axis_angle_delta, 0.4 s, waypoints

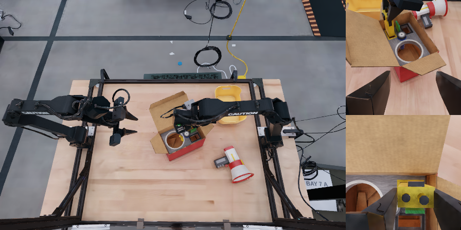R 54 -66 183, 35 16 -92, 42 -91 0, 36. L -6 161 279, 2 -77 -64, -100 -2 0, 48. Camera -299 -2 1032, 41 2 -91, 0 -100 -2

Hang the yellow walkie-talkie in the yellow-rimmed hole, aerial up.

right position: -0.1 0.0 -1.0; rotation: -0.02 -0.99 -0.16 0.6; gripper: 0.0
left position: 0.0 0.0 0.0; gripper: 4.8
